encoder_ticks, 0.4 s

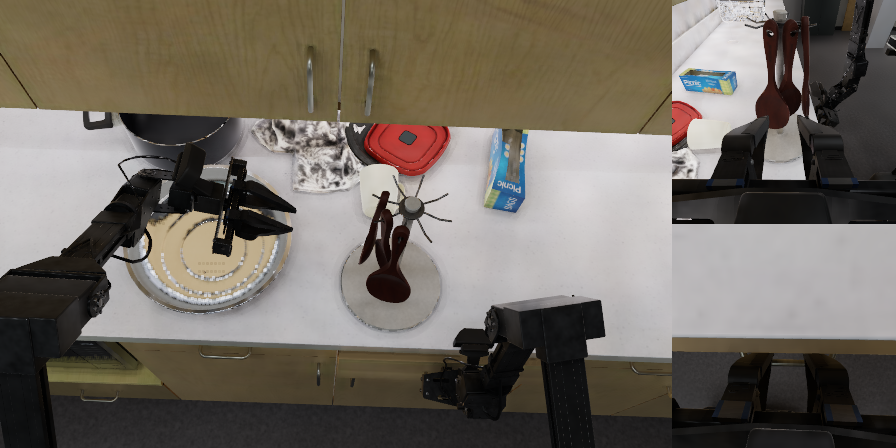R joints 12 62 37 7 -34 4, 323 -239 -111, 42 1 -91, 1 -100 0, 29. L joints -1 40 -5 -79 84 127, 474 81 243, -5 -98 -20, -100 5 1, 29. Camera 59 4 1021, 47 0 -88, 4 -100 2
2182,2758,2465,2133,1656,2088,29,2034,2507,1994,1144,3004,3488,29

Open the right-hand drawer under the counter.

2224,2790,2585,2133,1528,2135,29,2034,2507,1994,1144,3004,3488,29
